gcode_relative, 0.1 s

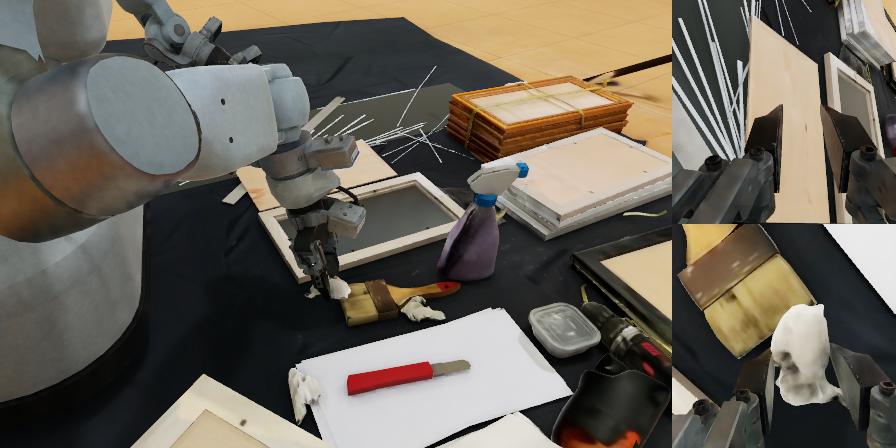R 308 -182 61, 21 -15 -97, -57 -82 1, 36. L 356 369 128, 78 -42 -47, 10 -66 74, 23. Camera 146 -757 610, 23 78 -59, 96 -28 0

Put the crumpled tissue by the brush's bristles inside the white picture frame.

T1 G91 G1 X11.6 Y21.4 Z1.3 A0.2 B-0.1 C2.3 S0.0
T2 G91 G1 X0.0 Y0.0 Z0.0 A0.0 B0.0 C0.0 S23.9
